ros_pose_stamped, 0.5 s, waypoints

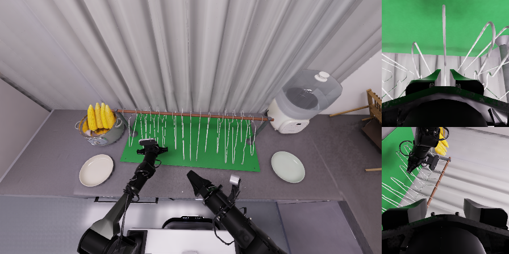R 237 -21 418, 73 64 -24, 1 33 94, 60. L 478 206 161, 84 8 -54, -10 100 0, 13. Camera 150 -9 865, 53 0 -85, 0 -100 0
right_pose: {position: {x: 0.2368, y: -0.0210, z: 0.4181}, orientation: {x: 0.235, y: 0.750, z: 0.527, w: 0.323}}
right_gripper: {position: 0.0599}
left_pose: {position: {x: 0.4784, y: 0.2060, z: 0.1610}, orientation: {x: -0.041, y: 0.877, z: 0.024, w: 0.477}}
left_gripper: {position: 0.0131}

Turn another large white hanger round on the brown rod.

right_pose: {position: {x: 0.2367, y: -0.0209, z: 0.4181}, orientation: {x: 0.234, y: 0.750, z: 0.527, w: 0.323}}
right_gripper: {position: 0.0602}
left_pose: {position: {x: 0.4598, y: 0.2220, z: 0.2260}, orientation: {x: -0.024, y: 0.858, z: 0.037, w: 0.513}}
left_gripper: {position: 0.0210}
